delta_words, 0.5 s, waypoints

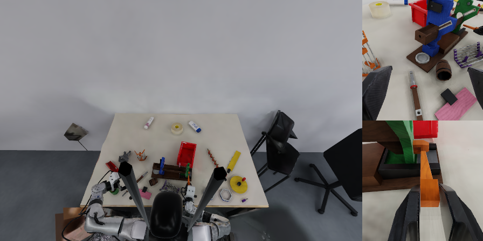R 59 1025 320, 6 35 94, 99 12 -11, 16. L -303 894 322, 78 32 53, 57 -1 -82, 81. Camera 1061, 1 76 65, 100 -1 0

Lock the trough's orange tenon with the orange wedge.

R left 6 down 4 away 4 tipright 1 close 16 L tipaway 0 open 1
